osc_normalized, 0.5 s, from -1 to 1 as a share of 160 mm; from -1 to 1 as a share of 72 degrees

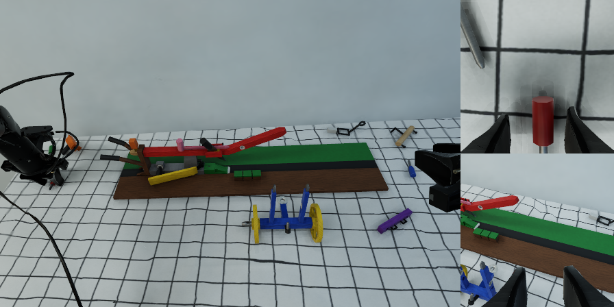R 242 -207 288, 85 29 -43, 33 -94 2, 23. L 473 504 11, 18 1 -98, 0 -100 -1, 32. Camera -9 26 550, 72 3 -70, 0 -100 -5

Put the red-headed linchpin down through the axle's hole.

[0.000, 0.000, 0.000, 0.000, 0.000, 0.000, 0.53, 0.003, -0.002, 0.021, -0.005, -0.001, 0.002, 0.93]
